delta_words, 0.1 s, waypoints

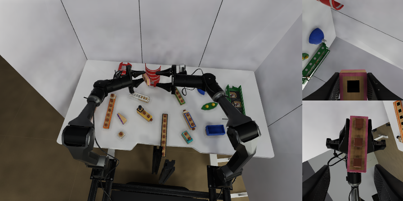R 39 682 501, -97 16 19, 6 91 -41, 55. L -37 723 551, 85 20 49, -5 -89 44, 31. Camera 993, 1 87 49, 100 -1 0

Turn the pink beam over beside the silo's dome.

R left 3 up 6 near 2 tipaway 1 tipleft 1 open 1 L left 2 up 18 near 2 tipaway 2 ccw 1 tipright 1 close 31
